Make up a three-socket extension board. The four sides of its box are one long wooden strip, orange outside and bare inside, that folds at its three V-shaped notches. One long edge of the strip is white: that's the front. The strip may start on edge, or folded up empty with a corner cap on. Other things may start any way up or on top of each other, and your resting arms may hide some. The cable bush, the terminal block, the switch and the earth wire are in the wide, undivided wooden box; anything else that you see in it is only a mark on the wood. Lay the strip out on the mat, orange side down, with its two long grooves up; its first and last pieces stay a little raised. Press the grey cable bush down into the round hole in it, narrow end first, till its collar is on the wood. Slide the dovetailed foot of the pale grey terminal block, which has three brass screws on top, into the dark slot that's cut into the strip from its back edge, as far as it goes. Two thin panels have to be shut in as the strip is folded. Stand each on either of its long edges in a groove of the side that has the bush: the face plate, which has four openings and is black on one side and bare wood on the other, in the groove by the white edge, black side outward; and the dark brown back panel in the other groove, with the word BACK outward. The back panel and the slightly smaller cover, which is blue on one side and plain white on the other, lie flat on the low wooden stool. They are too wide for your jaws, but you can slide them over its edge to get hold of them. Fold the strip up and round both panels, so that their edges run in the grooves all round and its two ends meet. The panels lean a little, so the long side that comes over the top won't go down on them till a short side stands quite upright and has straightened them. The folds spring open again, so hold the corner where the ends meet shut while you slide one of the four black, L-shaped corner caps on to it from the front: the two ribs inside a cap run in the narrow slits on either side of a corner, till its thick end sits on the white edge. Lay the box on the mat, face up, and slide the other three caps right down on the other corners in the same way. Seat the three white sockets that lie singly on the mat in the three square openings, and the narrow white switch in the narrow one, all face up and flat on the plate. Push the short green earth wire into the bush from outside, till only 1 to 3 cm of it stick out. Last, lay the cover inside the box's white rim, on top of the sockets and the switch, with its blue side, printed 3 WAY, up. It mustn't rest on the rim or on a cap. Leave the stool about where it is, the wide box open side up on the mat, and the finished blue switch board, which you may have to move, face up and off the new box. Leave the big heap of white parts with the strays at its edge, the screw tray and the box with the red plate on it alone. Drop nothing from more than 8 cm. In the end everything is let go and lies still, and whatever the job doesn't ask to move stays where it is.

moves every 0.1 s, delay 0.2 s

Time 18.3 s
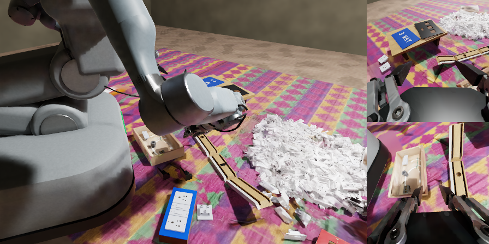C531 R505647462461576552589515544045e493553350 L483614545580560507506503400101e347529508

R472500498503497499500
R469499498504497498500
R464501496503497499500
R462500497504497498496
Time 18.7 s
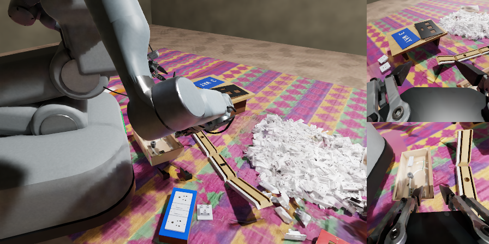C531 R494647461462575555587509548045e488553345 L483614545580560507506503400101e347529508

R464500498504497497500
R465501496503496499500
R471501498504497499500
R477503498503498498500
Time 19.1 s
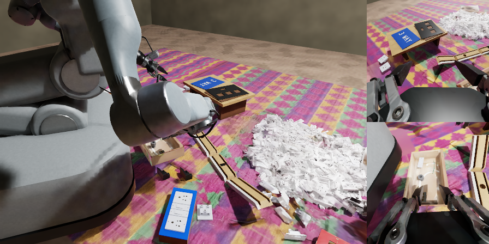C531 R480647461462573557585504552042e482553341 L483614545580560507506503400101e347529508

R482503497
R488506500501499500500
R493510501501499499500
R492510500
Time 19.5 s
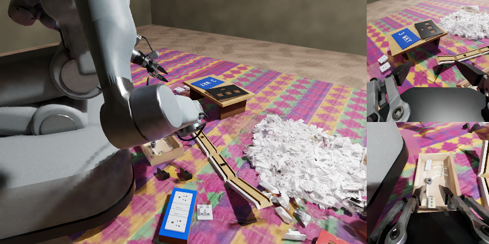C531 R474648460463572558585501553042e480553339 L483614545580560507506503400101e347529508

R494507501
R495506502
R495506503
R495507503
